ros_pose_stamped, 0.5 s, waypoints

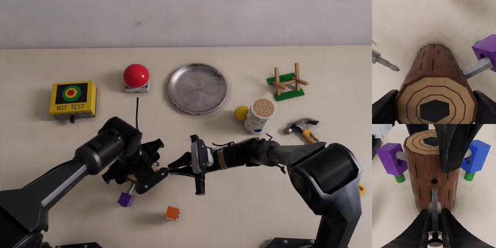R 237 35 88, -6 91 -40, 100 6 -1, 11. L 229 127 115, 0 -1 -100, -56 83 0, 70. Camera 1 1 876, 43 0 -90, -2 -100 0
right_pose: {position: {x: 0.2368, y: 0.0353, z: 0.0876}, orientation: {x: -0.576, y: -0.608, z: -0.369, w: 0.403}}
right_gripper: {position: 0.0114}
left_pose: {position: {x: 0.2287, y: 0.1273, z: 0.1151}, orientation: {x: 0.294, y: -0.956, z: 0.002, w: 0.003}}
left_gripper: {position: 0.0700}

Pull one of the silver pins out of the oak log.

right_pose: {position: {x: 0.2355, y: 0.0235, z: 0.0923}, orientation: {x: -0.570, y: -0.613, z: -0.372, w: 0.401}}
right_gripper: {position: 0.0035}
left_pose: {position: {x: 0.2277, y: 0.1282, z: 0.1129}, orientation: {x: 0.298, y: -0.954, z: -0.002, w: 0.004}}
left_gripper: {position: 0.0499}
